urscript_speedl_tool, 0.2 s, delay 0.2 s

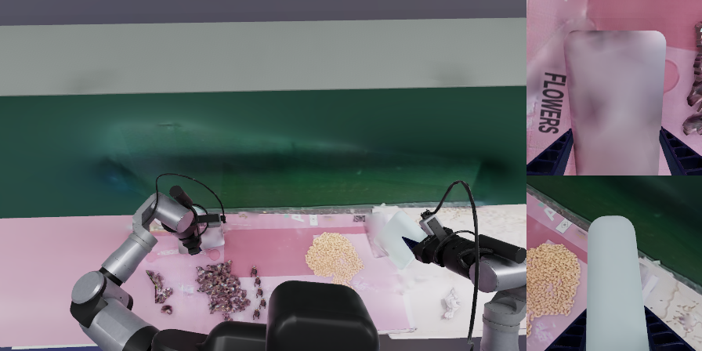R 438 1000 311, -37 72 58, 80 -7 59, 42. L -209 1182 348, 19 98 2, 22 -2 -97, 76. Camera 1234, 1 89 45, 100 -1 0

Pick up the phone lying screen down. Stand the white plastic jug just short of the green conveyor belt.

speedl(in_tool([0.189, -0.153, 0.123, 0.38, 0.01, -0.44]), a=5) # right
rq_move(205) # right
speedl(in_tool([0.126, 0.130, -0.058, -0.19, 0.32, -0.49]), a=5) # left
rq_move(119) # left
